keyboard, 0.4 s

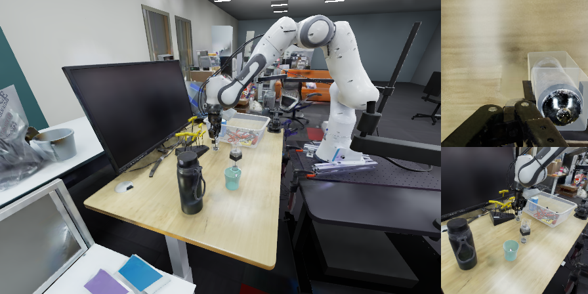R -30 442 909, -1 100 -1, -36 -1 -93, 38. Camera 531, 0 47 88, 100 0 0

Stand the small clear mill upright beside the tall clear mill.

> d31 r3 s7 i1 q16 x38
